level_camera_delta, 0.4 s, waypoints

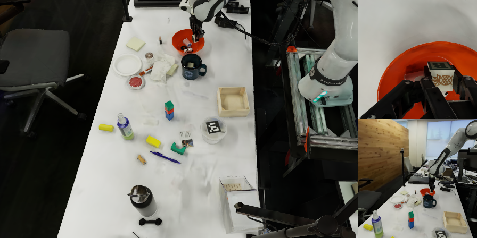R 98 982 1028, 1 100 0, 39 0 -92, 30. Camera 1056, 1 88 47, 100 -1 0

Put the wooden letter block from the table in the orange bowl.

R497515502500499501470
